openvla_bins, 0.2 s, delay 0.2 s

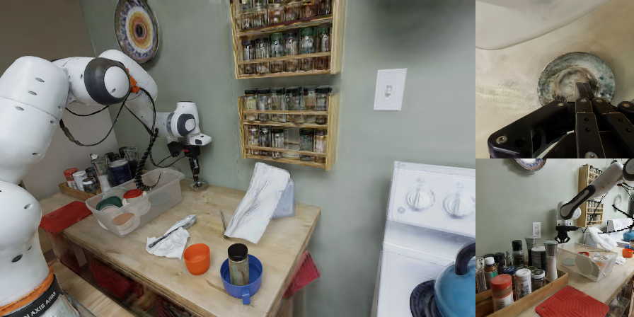R -192 90 1123, 5 94 35, -36 -31 88, 0. Camera 518, -8 -93 -35

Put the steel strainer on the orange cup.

128 128 128 129 128 128 0
